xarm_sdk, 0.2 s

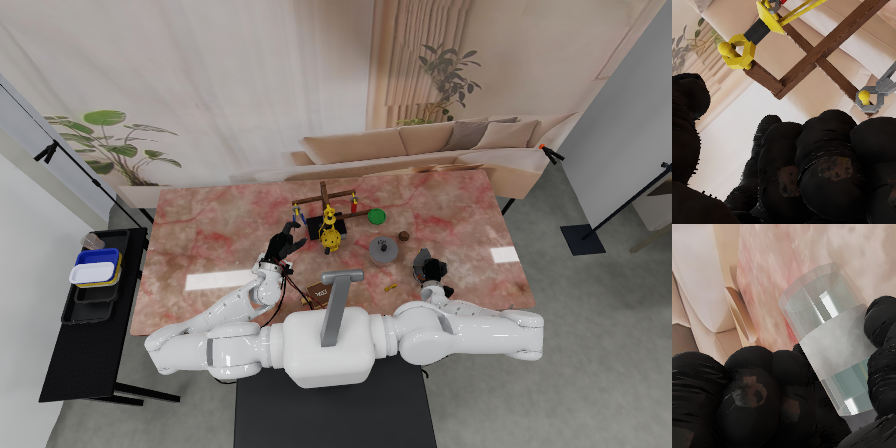R 334 -452 106, 28 -47 -83, -96 -7 -28, 45, tips 1 -113 204, 4 -173 200, 8 -122 130, 21 -120 123, 32 -118 111. L 428 73 307, 34 -94 5, 94 34 0, 48, tips -18 113 192, -15 175 195, -1 122 125, 9 123 120, 18 125 101. Camera -197 -17 1426, 50 -3 -86, -9 -100 -2
right.set_servo_cartesian([333.5, -451.8, 105.9, -161.2, -28.3, -94.7])
right.set_gripper_position(401)
right.move_thumb(0.9, -112.9, 203.7)
right.move_index(4.5, -172.7, 199.9)
right.move_middle(8.4, -121.7, 129.5)
right.move_ring(21.3, -120.3, 123.2)
right.move_little(31.5, -117.8, 111.2)
left.set_servo_cartesian([427.6, 73.4, 307.0, 0.3, 87.3, -70.0])
left.set_gripper_position(426)
left.move_thumb(-17.6, 112.8, 191.8)
left.move_index(-14.9, 175.0, 194.8)
left.move_middle(-0.8, 121.7, 125.4)
left.move_ring(8.8, 122.9, 119.8)
left.move_little(17.8, 124.8, 100.5)

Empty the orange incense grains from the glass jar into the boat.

right.set_servo_cartesian([338.1, -460.5, 109.3, -163.1, -20.6, -91.9])
right.set_gripper_position(265)
right.move_thumb(0.1, -113.3, 203.6)
right.move_index(4.3, -172.9, 200.0)
right.move_middle(8.2, -121.7, 129.4)
left.set_servo_cartesian([427.5, 73.5, 306.7, 1.1, 87.3, -69.2])
left.set_gripper_position(447)
left.move_thumb(-17.0, 112.6, 191.9)
left.move_index(-14.5, 174.4, 194.6)
